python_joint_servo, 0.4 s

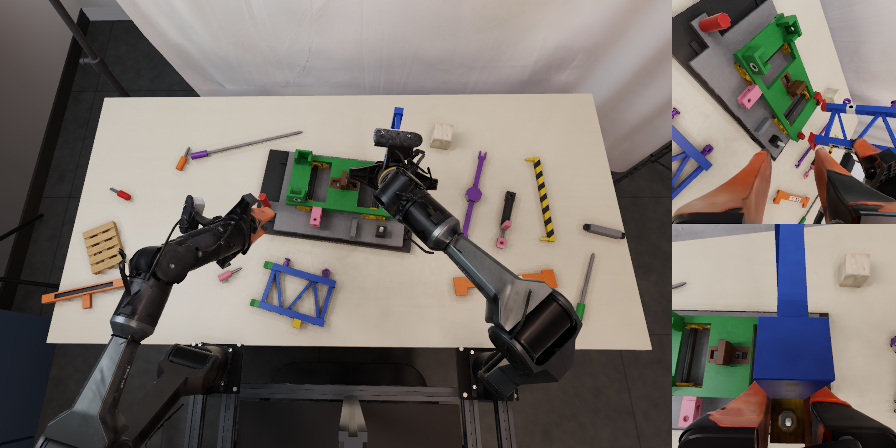R joints 41 98 -84 -26 56 59, 376 -85 233, 57 -3 -82, -12 -99 -4, 18. L joints -4 61 -48 -33 44 -44, 257 161 268, 55 -50 -66, 50 -44 75, 28. Camera 2 -3 980, 33 3 -94, 2 -100 -3
right.servo_j([0.722, 1.712, -1.471, -0.449, 0.985, 1.021])
right.gripper.move(0.018)
left.servo_j([-0.078, 1.073, -0.830, -0.580, 0.761, -0.772])
left.gripper.move(0.028)

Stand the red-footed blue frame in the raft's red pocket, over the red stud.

right.servo_j([0.715, 1.745, -1.405, -0.469, 0.940, 1.073])
right.gripper.move(0.000)
left.servo_j([-0.183, 0.852, -0.725, -0.188, 0.664, -0.464])
left.gripper.move(0.029)
